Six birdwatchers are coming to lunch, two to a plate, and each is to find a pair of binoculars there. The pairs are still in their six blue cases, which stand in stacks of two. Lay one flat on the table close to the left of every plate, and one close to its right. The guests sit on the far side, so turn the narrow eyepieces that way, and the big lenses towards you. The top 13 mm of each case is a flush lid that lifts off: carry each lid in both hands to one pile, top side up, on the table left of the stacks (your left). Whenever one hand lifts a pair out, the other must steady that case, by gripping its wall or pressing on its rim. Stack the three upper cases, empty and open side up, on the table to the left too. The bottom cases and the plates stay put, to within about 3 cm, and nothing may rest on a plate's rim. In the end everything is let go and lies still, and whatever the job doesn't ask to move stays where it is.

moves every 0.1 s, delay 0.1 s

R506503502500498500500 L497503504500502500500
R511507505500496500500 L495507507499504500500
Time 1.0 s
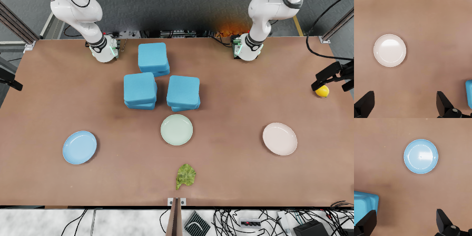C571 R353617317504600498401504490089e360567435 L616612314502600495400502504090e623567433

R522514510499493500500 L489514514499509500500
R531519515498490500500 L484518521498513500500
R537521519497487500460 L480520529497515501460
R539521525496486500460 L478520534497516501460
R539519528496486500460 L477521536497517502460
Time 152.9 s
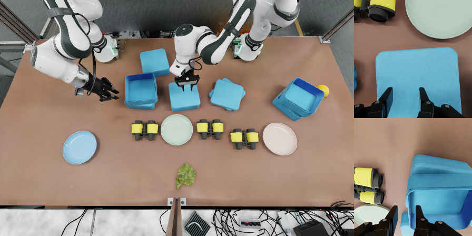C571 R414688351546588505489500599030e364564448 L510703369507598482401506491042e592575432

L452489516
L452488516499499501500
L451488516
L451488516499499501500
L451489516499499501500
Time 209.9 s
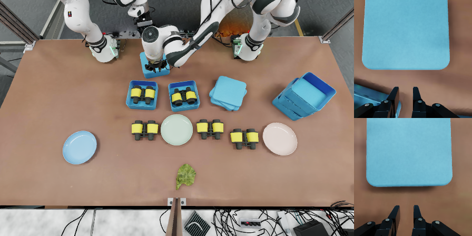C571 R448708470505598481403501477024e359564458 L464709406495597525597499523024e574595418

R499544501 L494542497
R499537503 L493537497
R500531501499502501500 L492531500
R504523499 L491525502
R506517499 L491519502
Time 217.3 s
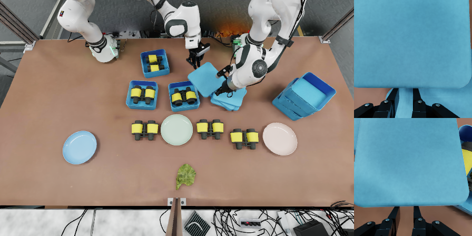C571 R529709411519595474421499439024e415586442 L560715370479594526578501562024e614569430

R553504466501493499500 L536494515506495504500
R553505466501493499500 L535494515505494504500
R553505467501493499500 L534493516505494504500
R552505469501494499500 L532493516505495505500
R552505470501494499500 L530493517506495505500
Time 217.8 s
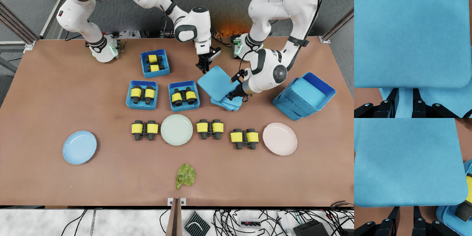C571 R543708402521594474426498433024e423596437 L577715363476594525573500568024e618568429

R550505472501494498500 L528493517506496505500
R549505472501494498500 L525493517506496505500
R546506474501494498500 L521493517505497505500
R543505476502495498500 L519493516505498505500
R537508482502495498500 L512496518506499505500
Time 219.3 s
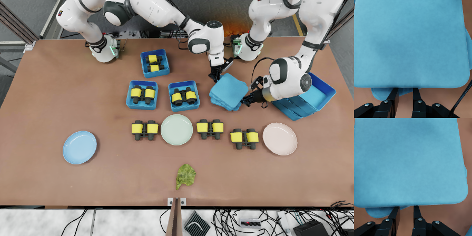C571 R561718393524594476432498427024e434618432 L599720358471592526566500575024e624571423

R488499518 L512500498503502503500e511503493
R483484519 L514486497502501502500e509498504
R481468520 L513472496
R482470517 L509473499
R484480516 L504479503
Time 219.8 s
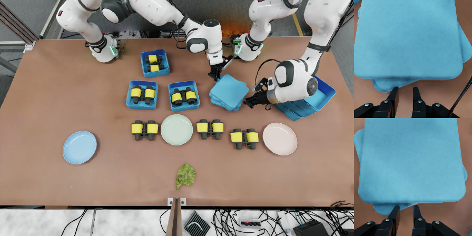C571 R561714394528593476432501426024e432614433 L602717355469591528567500575024e626571422

R484494516501500504500 L502486508
R485503515502500504500 L501491510
R487506514502500504500 L501493511
R489505513502500504500 L502493510
R491502512501500503500 L502494510
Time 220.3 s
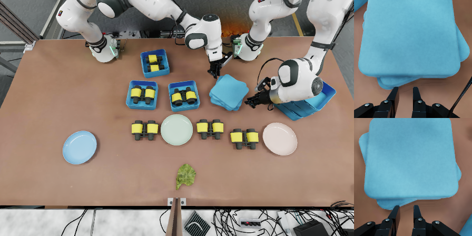C571 R559710395527593476432500426024e430609434 L603714354468591528567500574024e626571424

R494499509 L503495508
R497497506 L502497506
R498498502 L501499504
hold
R500501498
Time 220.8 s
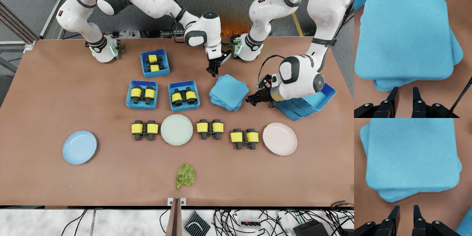C571 R557710398525594476433499426024e430608435 L603713356469591528567500574024e626569426

R501502498 L499502498
R501502498 L499502497
R502501499 L499502497
R502501500 L499502497
R503501500 L499502497
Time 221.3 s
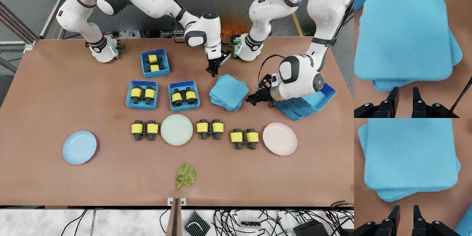C571 R557710398524594476432499427024e430607435 L603713357469591528567500574024e626569427

R503501500 L499502497
R503501500 L499502497
R497501501500498500500 L495498501500501501500
R491501503501497500500 L490495505501502501500
R479502506501494502500 L481488514501504502500
R469500508501491502500 L474482522502505502500
R460498510501489503538 L468479529502505503506
R455495512501489503538 L465479534502505503506
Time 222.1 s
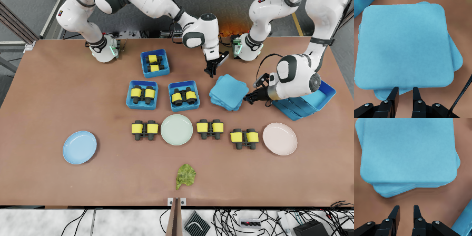C571 R553712399524594477435498424024e428605434 L599711359469590531570499571024e625569428

R452494514501488504537 L463484537502504503506
R452494515501488504524 L462489538502504503500
R453494515501488504511 L461494538502504503500
R454495515501488503500 L460497537502504503500
R454495514501488503500 L460499536502504503500
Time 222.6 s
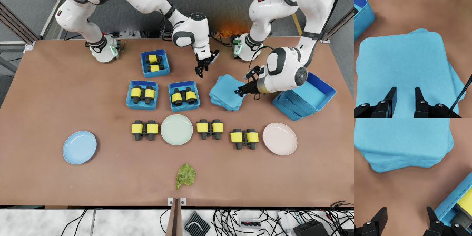C571 R538713402521596481444496418062e421595434 L586709370470588537576499565030e621567434

R454495514500488503500 L460499535501504503500
R455495514500488503500 L460499533501504503500
R456494514500488503500 L460500532501504503500
R456494514500488502500 L460500530501504502500
R457494513500488502500 L460500529501504502500
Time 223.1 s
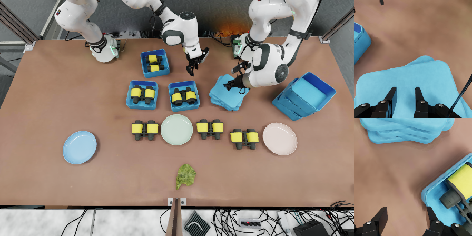C571 R523714406518597484454494412062e413587434 L572710382470586543581499559030e617566435

R456494512500488502500 L459501528501503502500
R457493512499488503500 L458502528501503502500
R457493512499488502500 L457503528502502502500
R458492513499488502500 L456504527502502502500
R458492513499488502500 L455506526503502502500
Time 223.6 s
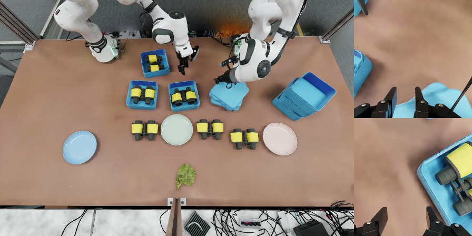C571 R508714410515598486465492407062e405580436 L558710392472584546586500551030e614566436

R458492512499488502500 L454507525504502502500
R459492512499488502500 L452507524504502502500
R459492512499488502500 L449507521505502502500
R460492512499488502500 L447506520505502502500
R460491511499488501500 L446506520505502502500
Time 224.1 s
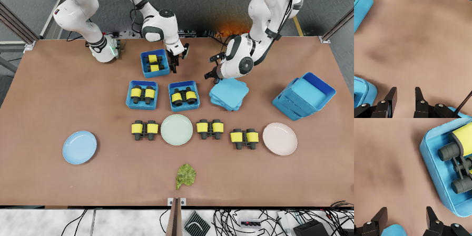C571 R493715414511599487477490403062e397575439 L544712401475583550590500545030e611568434

R460491511498489501500 L446507519505502502500
R460491510498489501500 L447507519505502502500
R460491510498489501500 L448507518505503502500
R461490510498488501500 L449507518505503501500
R461490510497488501500 L449508517505503500500
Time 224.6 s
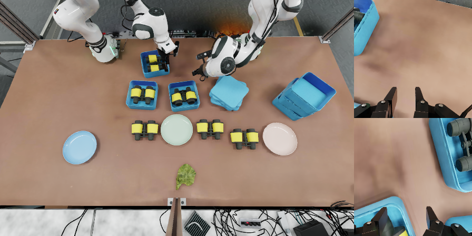C571 R478716418508599488489489401062e390570443 L527713409476580555592501539030e607572426

R461490510497488501500 L450509516504504500500
R462490510497488501500 L449509515504504500500
R462490509496488501500 L449510514504504500500
R462490508496488501500 L449510514504504499500
R462490508496488501500 L449510514504505499500
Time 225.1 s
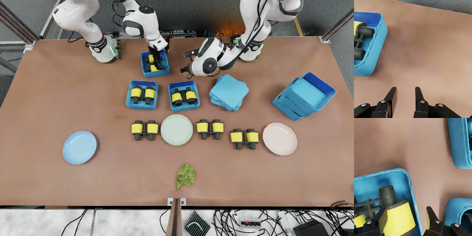C571 R463716422505599488501488401062e382567450 L510714415478578559594502533030e600578418

R463490507496488500500 L449510513504505499500
R466490507496489500500 L452509512505504499500
R475490505496491499500 L464508509504503499500
R480490505496491499500 L471508506504503498500
R485490505496492499500 L476507504503502498500
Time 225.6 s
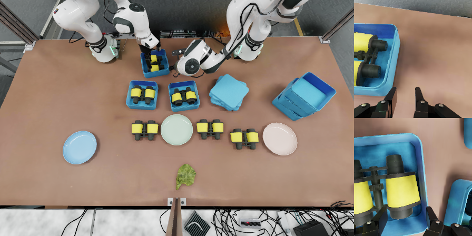C571 R449716424502599486511486402062e374565456 L493715421480575563596503527030e593586411

R487490505497492499500 L479506503503502497500
R490490505497493498500 L481506504503502497500
R493490504497493498500 L484506504502502497500
R495490502497494498500 L486506503502501497500
R496490502497494498500 L488506502501501497500
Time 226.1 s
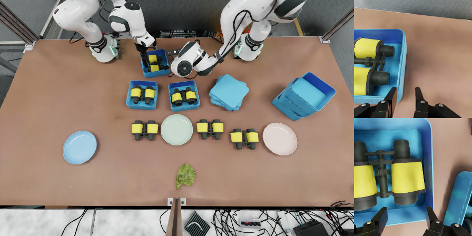C571 R442716426501599485517485403062e370564460 L486716422481574565597503524030e589590409

R497490501498494498500 L489506502501501496500
R497490501498494498500 L490506502501501496500
R498490501498495498500 L490506502501501496500
R500490500497496497500 L493506502501501497500
R502490499498496497500 L496506501501501497500
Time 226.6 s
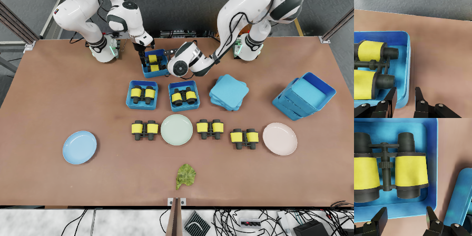C571 R439717427501599485519485403062e367564461 L483716423482573566597503523030e586593408

R504490499498496497500 L499506500501500496500
R505490499498496497500 L500506500501500496500
R506490499498496497500 L500506500501500496500
R506490499498496497500 L500506500501500497500
R505491499498497498500 L499505500
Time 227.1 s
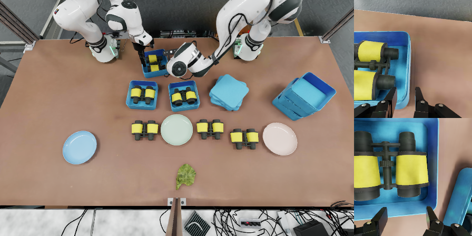C571 R439716427502599484521484403062e366564462 L482716423483573566597502522030e586594408

R502494499 L498504500
R501497499 L499502500
hold
hold
hold
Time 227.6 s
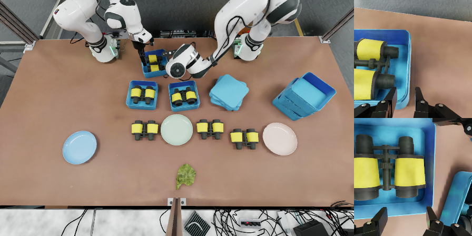C571 R440714427504598482522482404062e364564464 L482718423484573567597500522030e584595407

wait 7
R500508500 L500503503499501500500
R500515500500502500500 L499507506
R500527498 L497513512499502500500
R501535497501503500500 L496518516
R502533500502503500500 L496518515
R505533502504503500500 L495520514
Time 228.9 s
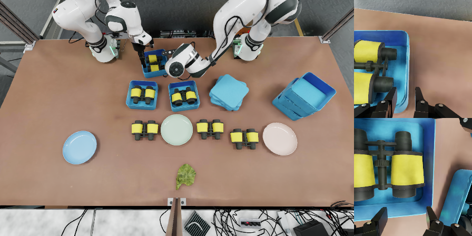C571 R439718425504598480522480405062e369564462 L481719426486573567598500520030e583596407

R510528502503502499500 L496520512
R513525501503502499500 L496519510
R512520502503502499500 L497515507
R513517502503502499500 L497514507
R513515503503501498500 L497514507
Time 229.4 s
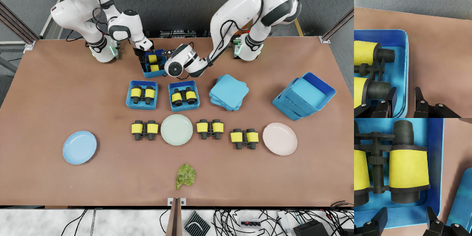C571 R438726425502598481521481404062e378566451 L481723430486573568598500520030e581598407

R512514502502501498500 L497514507
R511514501502502498500 L497515508
R509513500502502499500 L497513507
R509513500503502499500 L497512506
R509513500502502499500 L498511505
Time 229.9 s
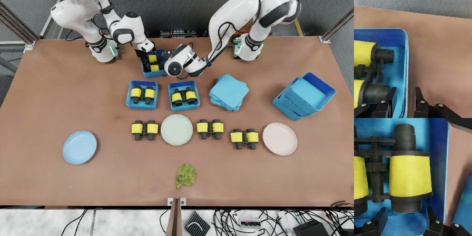C571 R440729425503598481522481404062e382567445 L480726432487573567598500520030e580599407

R508511499 L498510503
R507509500 L498509502
R506507500 L498508502
R505506500 L498507502
R504505500 L498507502
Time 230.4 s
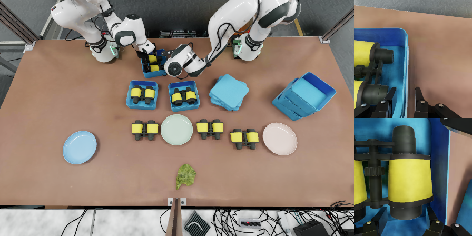C571 R442731425503598482521482404062e384569442 L480726432487573567598500520030e579600407

R504505500 L498507502
R504505500 L499506502
R503504501 L500505501
R502503501 L500502500
R501501501
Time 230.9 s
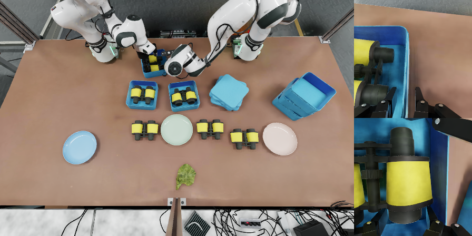C571 R442732425504598482520482404062e385569440 L479728433486573567598500521030e579600407

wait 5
R500498499
R500498499
R500498499
R500498499
R500498499500500500460 L500499500500501500470
R500498499500500500460 L500499500500501500470
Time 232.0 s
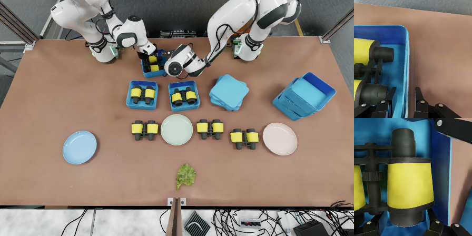C571 R443733425503598483520483404061e386570439 L479728433486573567598500521029e579600407

R500499499500500500460 L500499500500501500471
R499499499500500500460 L500499500501501500487
R499497499500500500460 L501501501501500500494
R498495499500500500460 L501501501501500500494
R495481499 L501501501501500500494
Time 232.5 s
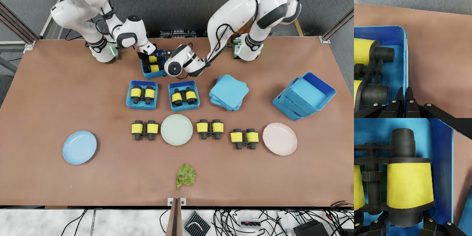C571 R443733425503598483519483403048e385569440 L479728433486573566598500520006e579600407

R491467498
R487453497
R481443494496497499490e434480588
R479448494494497499490e436485578
R479445495494499499490e427491571
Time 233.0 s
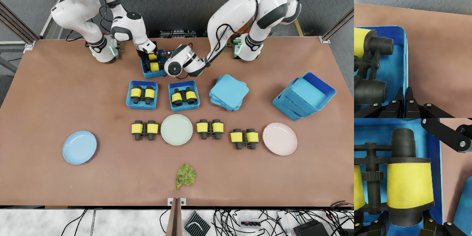C571 R443724425502599487518487402048e378566451 L479728433486573567598500520006e579600407

R480445495495501499490
R482454495497502499490
R478464485498506499490
R473475475499510500490
R468483467500513500490
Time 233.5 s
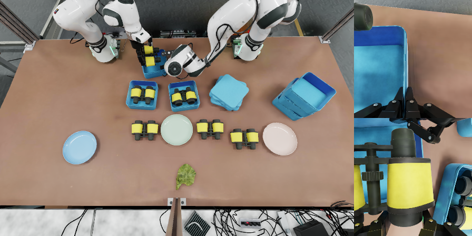C571 R438708422503598482513482403048e358564469 L480728433486573567598500520006e579600407

R467487461501514500490
R467489458501515500490 L499501501500500500524
R467488458500515501490 L499501501500500500524
R467488458500514501490 L499500501500500500524
R468487458500514501490 L498498500500500500513
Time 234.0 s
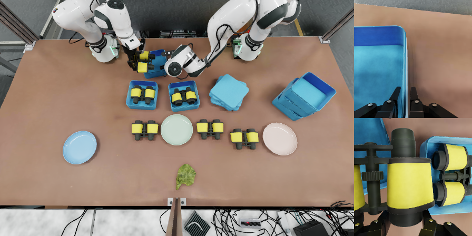C571 R428704409500599483493483402048e354565472 L480729433487573567598500520023e579601407

R470486456499514501490 L498484495
R471486454499514501490 L498471491
R472487452499513502490 L499458487
R473488451499514502490 L501447485
R474490450500514503490 L502451489
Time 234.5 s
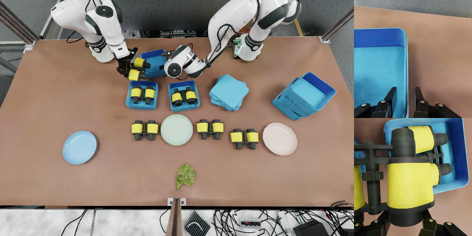C571 R418701394498599483474483405048e355565472 L480725431487572568598500519030e580600407

R476493450501515503490 L503460493
R478497449501516503490 L502474499
R479501449502516503490 L502484503
R480504448502516503490 L502489505500497498500
R480505448503516503490 L502491505500497498500
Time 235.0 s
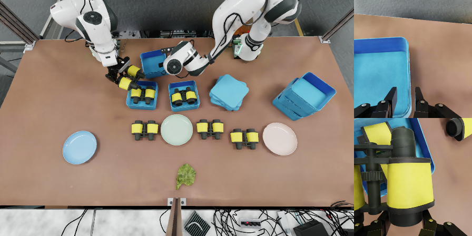C571 R409697378495598482456482412048e358564469 L480716427487573568598501518030e583595408

R481506447503516503490 L501491504499497499500
R482506446503517503490 L502491503
R483507445503517503490 L502492501
R484508445503517503490 L502495499
R484509444503516503490 L501498498
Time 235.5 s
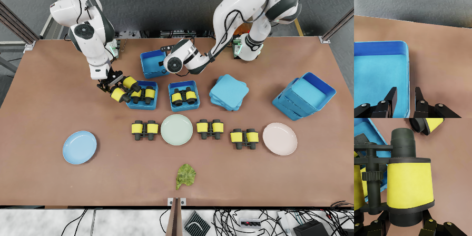C571 R403697361492598484439482423048e364564457 L480714429487572568598500520030e584593409

R484510444503516503490
R484511444503516503490 L498502499
R484511444502516503490 L498503500
R484512444502516503490 L497502500
R485513444502516503490 L497502500
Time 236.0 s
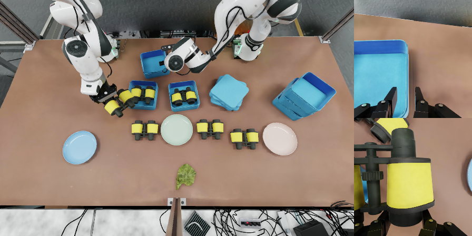C571 R398697344489599487424483437048e367565443 L481713428486574566598500521030e585592411

R486514444503516503490 L497501500
R487514444503517503490 L497501500
R488515443503517502490 L497501500
R488516443502517502490 L497501500
R489517443503516502490 L497501500
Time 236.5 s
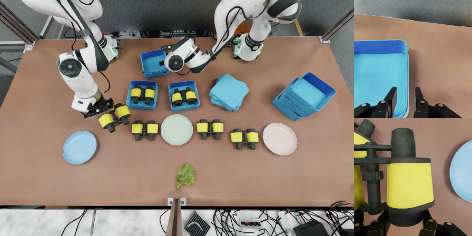C571 R394698326486598489413483453048e370570428 L481713428486574566598500521030e585592411

R490518444503517501490 L497501500
R491521447503517501490 L497501500
R493523450503517500490 L497501500
R495531458503517500490 L498501500
R496536465503517499490
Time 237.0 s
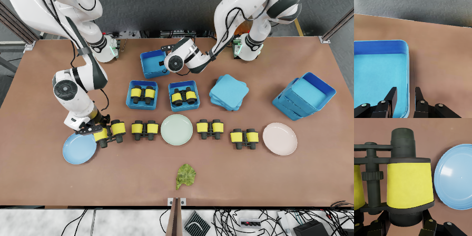C571 R391701308483598492406481471048e373578414 L480714429486573567598500521030e584592410

R497545475504518499490
R498552482504518499490
R498554488504516500490
R499552492503514500490
R501544493502511499490
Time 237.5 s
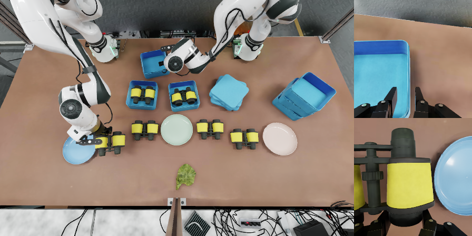C571 R389715302482598497402482490048e376587403 L480714429486573567598500521030e584593410

R502537493501508499490
R501531494501505499490
R501528495501504499490
R500525495501503499490
R500524496
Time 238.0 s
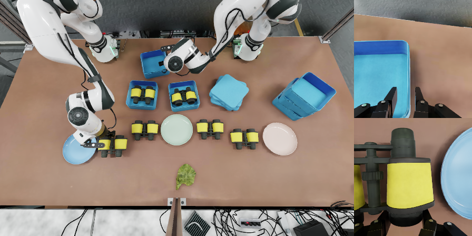C571 R390724301482598499402482497048e377592398 L480714429486573567598501521030e584593410

R500523496
R500522496
R500521496
R500520496
R500520496
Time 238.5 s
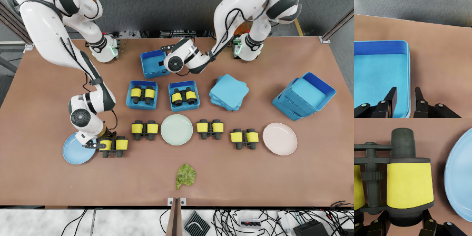C571 R390728301482598499402482498048e378594397 L480714429486573567598501521030e584593410

R500518497
R500516497
R500514497
R500513497
R500513497
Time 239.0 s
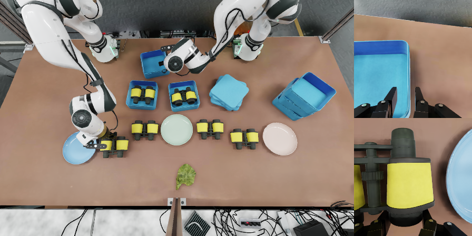C571 R390729301482598499402482498048e378595396 L480714429486573567598501521030e584593410

R500512497
R500509497
R500505498
hold
R500497500
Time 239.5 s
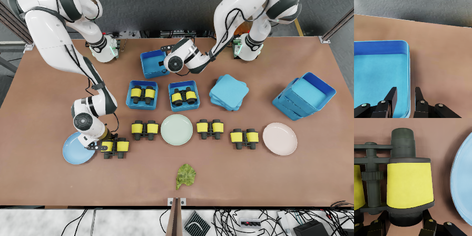C571 R390733300483599500401483499048e379598394 L480714429486573567598501521030e584593410

R500496501
R500497502
R499497503
R499498503
R499498503
R499498503
R499498503
R499498503
R499497503500500500516 L499500495500498499500
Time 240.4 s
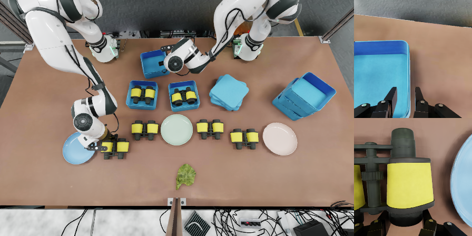C571 R390733299483599500401483499048e379598394 L480714429486573567598501520030e584593410

R499497503500500500516 L498500490500496499500
R500497503500500500516 L494500481499492499500
R500497504500499500511 L490500473499488499500
R502489506 L486498468499484499500
R503480508 L485496467500483499500
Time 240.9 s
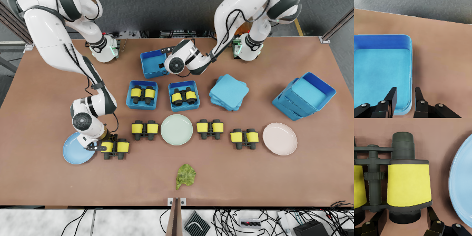C571 R390731299483599499401483499064e378597395 L480715424483574565597500525030e584593410

R506471512 L484495466500482500500
R508464517 L484495466500482500500
R511467528501501501500 L484495466500481500500
R513473537 L484494467501481499500
R515482544500502501500 L484494467501481499500
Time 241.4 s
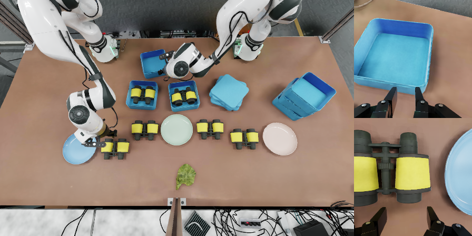C571 R393720302483599498401483498064e378590401 L475715412472576559591501542030e585593409

R515488548499503501500 L484494467501481499500
R514493548498503501500 L484494466501481499500
R513495546497502501500 L484495466501482500500
R513497545496502501500 L484495466501482500500
R512497544496502502500 L484496466501482500500
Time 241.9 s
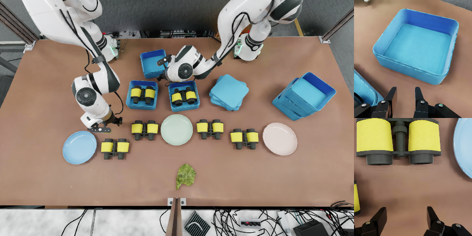C571 R401716320484599500401484501064e379581412 L471714401463577551581501558030e586593408

R512496543496501502500 L484496466501481499500
R513495542496501502500 L483497466501481499500
R513494541495501502500 L482498466501481499500
R514494540495501502500 L482499466501481499500
R514494540495501502500 L481499467501482500500
